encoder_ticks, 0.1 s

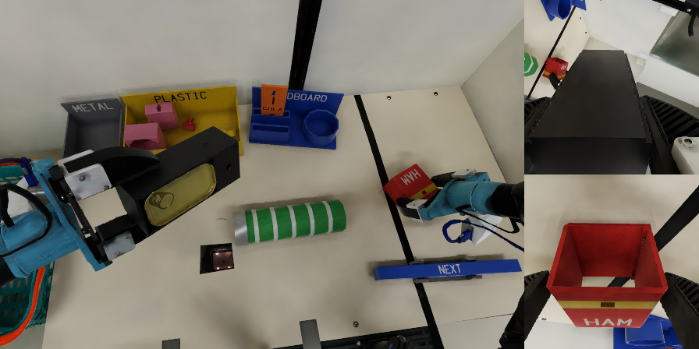R joints -44 98 -57 38 47 88, 322 -442 52, 45 18 -88, -39 92 0, 91. L joints -4 65 -55 -76 60 -22, 279 73 338, 46 -86 -24, 40 -4 92, 67. Camera 114 -36 706, 41 -7 -91, -13 -99 2
1547,3161,1402,2482,2581,3052,91,2005,2783,1420,1179,2727,1796,67

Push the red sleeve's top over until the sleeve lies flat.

1533,3084,1351,2408,2691,3072,87,2005,2783,1420,1179,2727,1796,26
